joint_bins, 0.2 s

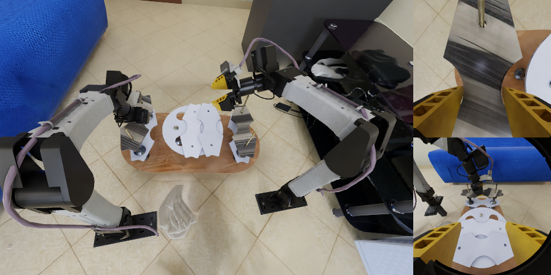R joints 17 96 85 -34 -55 -38, 358 -53 444, 14 91 -39, 99 -15 0, 75. L joints -7 100 79 -48 1 3, 400 262 286, 36 -5 -93, -16 -99 -1, 61. Camera -31 75 835, 48 -15 -86, -17 -98 8

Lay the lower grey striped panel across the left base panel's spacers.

128 128 128 128 128 128 206 128 129 118 140 128 128 53
